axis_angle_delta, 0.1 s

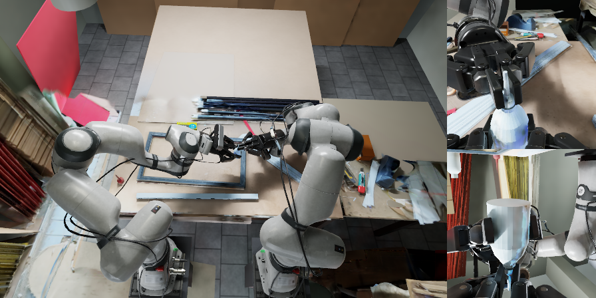R 444 -81 181, -37 91 18, -93 -37 0, 12. L 442 -79 128, 0 -88 -47, -100 0 0, 37. Camera -136 9 1169, 50 -1 -87, 2 -100 3

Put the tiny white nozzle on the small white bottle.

right position: 0.0 0.0 0.1; rotation: -0.90 -0.44 0.00 2.7; gripper: 2.9
left position: 0.0 0.0 0.0; rotation: -0.75 0.26 -0.61 0.1; gripper: 0.0
